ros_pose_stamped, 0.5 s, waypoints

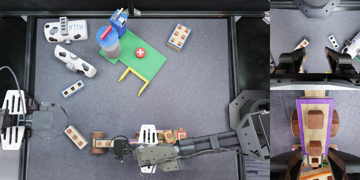R -104 -75 60, 1 -19 -98, 100 0 1, 31. L -6 305 205, 0 -4 -100, 100 1 0, 53. Camera 2 -9 844, 12 0 -99, 0 -100 0
right_pose: {position: {x: -0.1038, y: -0.0751, z: 0.0602}, orientation: {x: 0.705, y: 0.703, z: -0.063, w: 0.069}}
right_gripper: {position: 0.0313}
left_pose: {position: {x: -0.0064, y: 0.3049, z: 0.2053}, orientation: {x: 0.705, y: 0.709, z: -0.013, w: 0.014}}
left_gripper: {position: 0.0533}

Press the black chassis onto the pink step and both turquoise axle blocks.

right_pose: {position: {x: -0.1019, y: -0.0617, z: 0.0652}, orientation: {x: 0.706, y: 0.703, z: -0.061, w: 0.064}}
right_gripper: {position: 0.0000}
left_pose: {position: {x: -0.0072, y: 0.3036, z: 0.1991}, orientation: {x: 0.708, y: 0.707, z: -0.004, w: 0.004}}
left_gripper: {position: 0.0540}
